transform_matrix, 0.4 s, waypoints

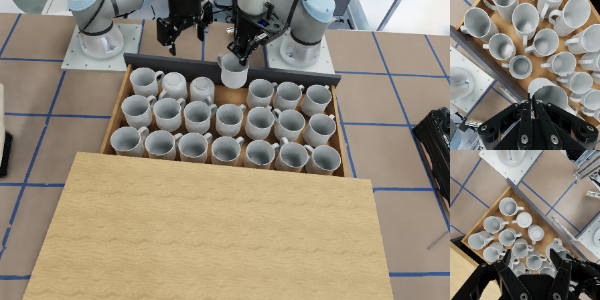R 271 -38 263, 0 0 -100, -63 77 0, 87. L 230 121 184, 1 -1 -100, 66 -75 1, 6. Camera 878 14 795, -49 7 -87, 2 100 7
right matrix: -0.775 -0.632 0.000 0.271 -0.632 0.775 0.000 -0.038 0.000 0.000 -1.000 0.263; gripper: 0.087
left matrix: 0.751 0.660 0.009 0.230 0.661 -0.751 -0.010 0.121 0.000 0.013 -1.000 0.184; gripper: 0.006

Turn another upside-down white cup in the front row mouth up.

right matrix: -0.536 -0.845 -0.002 0.262 -0.844 0.536 -0.004 -0.025 0.005 0.000 -1.000 0.217; gripper: 0.088
left matrix: 0.751 0.660 0.033 0.228 0.661 -0.750 -0.031 0.119 0.004 0.045 -0.999 0.140; gripper: 0.000
